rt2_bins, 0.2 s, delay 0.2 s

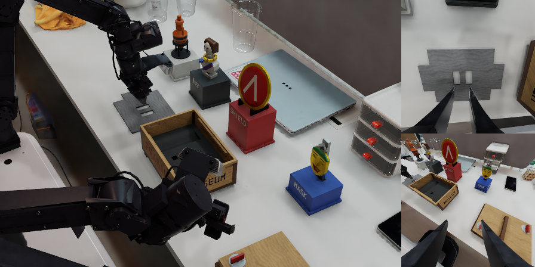R 222 -283 200, 76 36 -53, 43 -90 0, 59. L 353 226 52, 17 -3 -98, -11 -99 1, 28. Camera -118 -784 890, 41 63 -66, 84 -55 0

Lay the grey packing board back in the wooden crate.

0 128 128 128 128 128 128 78 129 128 117 128 128 128 175
